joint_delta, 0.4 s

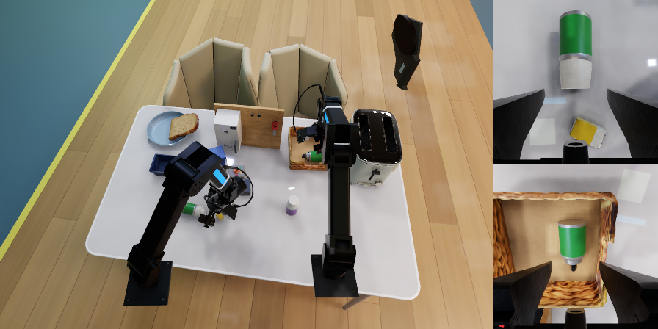R joints -4 156 132 -63 -3 -92, 507 -330 110, 0 1 -100, -100 10 0, 59. L joints -40 136 63 -27 -27 63, 271 136 64, 16 47 -87, 95 -31 1, 71. Camera -191 -28 1101, 54 0 -84, -4 -100 -3

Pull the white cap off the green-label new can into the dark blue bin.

R499500506494493495501 L500500500500500500501
